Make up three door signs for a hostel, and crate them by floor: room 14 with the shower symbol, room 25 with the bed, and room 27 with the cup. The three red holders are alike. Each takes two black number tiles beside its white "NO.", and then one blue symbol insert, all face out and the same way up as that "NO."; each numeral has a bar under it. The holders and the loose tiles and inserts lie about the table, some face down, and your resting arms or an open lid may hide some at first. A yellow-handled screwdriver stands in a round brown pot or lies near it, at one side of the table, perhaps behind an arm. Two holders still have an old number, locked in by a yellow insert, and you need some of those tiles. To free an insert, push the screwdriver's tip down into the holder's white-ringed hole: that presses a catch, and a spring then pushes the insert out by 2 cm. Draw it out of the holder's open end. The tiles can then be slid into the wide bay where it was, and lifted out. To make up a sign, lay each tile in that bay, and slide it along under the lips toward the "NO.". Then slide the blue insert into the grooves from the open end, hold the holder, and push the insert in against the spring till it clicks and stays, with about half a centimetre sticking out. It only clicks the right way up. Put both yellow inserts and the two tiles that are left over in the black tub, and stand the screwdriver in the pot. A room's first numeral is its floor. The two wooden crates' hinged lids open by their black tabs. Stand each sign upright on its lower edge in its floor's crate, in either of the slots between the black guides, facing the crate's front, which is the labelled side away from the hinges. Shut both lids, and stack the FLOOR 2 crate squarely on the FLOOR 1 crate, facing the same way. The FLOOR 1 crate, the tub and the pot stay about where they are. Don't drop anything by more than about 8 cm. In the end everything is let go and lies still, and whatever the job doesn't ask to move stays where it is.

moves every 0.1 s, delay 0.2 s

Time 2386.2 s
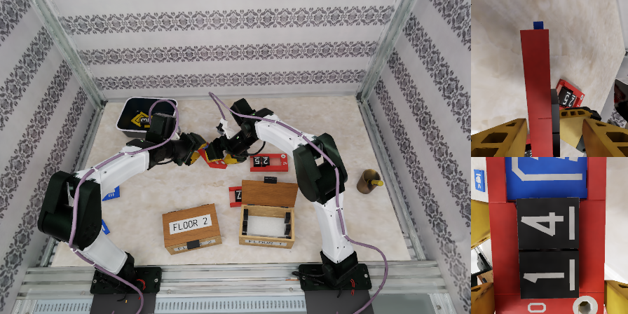C556 R479697373430570485564570533070 L468690382557568547554427542037

R499494502 L492502492497501502500
R499494502 L486500485495501503500
R499494502 L478491479494501503500
R499494502 L475487475494501503500
R499494502 L474489475493500504500
R499495501 L482499479492501504500
R499496501 L486504485493500504508
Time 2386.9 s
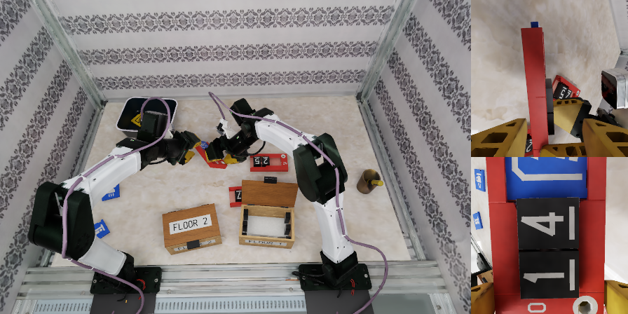C556 R478696373430570485563570533070 L462682378556567548553426541037

R499496501 L487506490494499503508
R499496501 L487504493495499503500
R499496501 L488503494496499503500
R499496501 L494507495496500503500
